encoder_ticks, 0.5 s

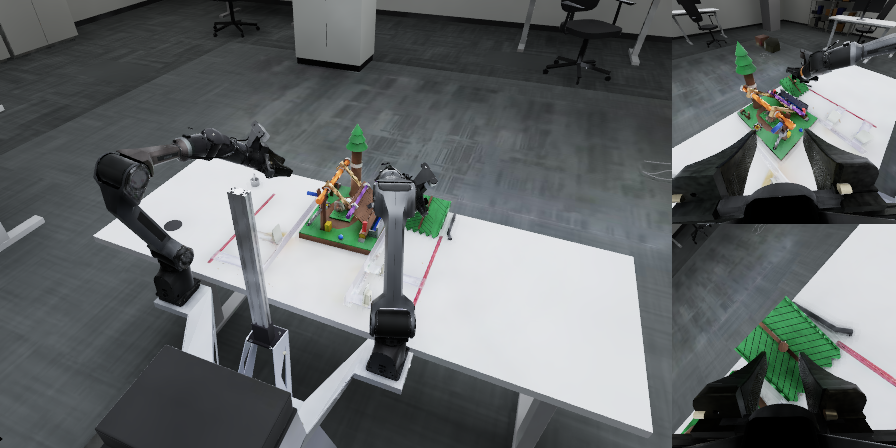R joints 19 134 -100 -52 41 106, 560 -226 91, 59 -29 -76, -70 -66 -29, 41. L joints -6 68 -48 -62 37 72, 322 132 278, 63 -58 -52, -68 -73 0, 60. Camera -614 -423 926, 72 31 -62, 38 -92 -1
2264,3575,911,1453,2510,3257,41,1976,2820,1500,1343,2468,2864,60

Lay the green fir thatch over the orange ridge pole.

2246,3633,862,1448,2493,3250,41,1976,2820,1500,1343,2468,2864,60
